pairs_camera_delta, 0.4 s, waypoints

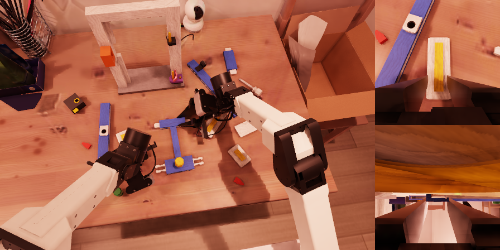R -20 -14 806, -85 31 42, 14 91 -40, 28. L -186 84 751, -23 -6 97, 90 -38 19, 31. Camera 752, 0 -40 -91

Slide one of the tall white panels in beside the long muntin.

R: position x=+4 y=+2 z=+8 rotation rx=-0.3 ry=+1.7 rz=-0.1 grip=-28 | L: position x=-1 y=+2 z=+12 rotation rx=+0.4 ry=+0.0 rz=-0.3 grip=-1
